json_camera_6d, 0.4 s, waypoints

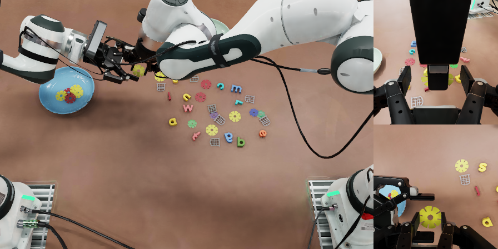R -150 -175 1063, -34 33 88, 92 32 24, 40. L -150 -175 1069, 92 32 24, -21 89 -40, 70. Camera 1083, 0 -42 -91
{"right": {"position": [-0.150, -0.175, 1.063], "rotation": [0.203, -0.889, 0.409, 0.918, 0.318, 0.235], "gripper": 0.040}, "left": {"position": [-0.150, -0.175, 1.069], "rotation": [0.342, -0.321, -0.883, -0.205, 0.891, -0.404], "gripper": 0.070}}

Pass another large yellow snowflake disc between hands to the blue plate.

{"right": {"position": [-0.150, -0.176, 1.062], "rotation": [0.204, -0.890, 0.407, 0.918, 0.318, 0.237], "gripper": 0.000}, "left": {"position": [-0.150, -0.176, 1.070], "rotation": [0.338, -0.334, -0.880, -0.206, 0.886, -0.416], "gripper": 0.028}}
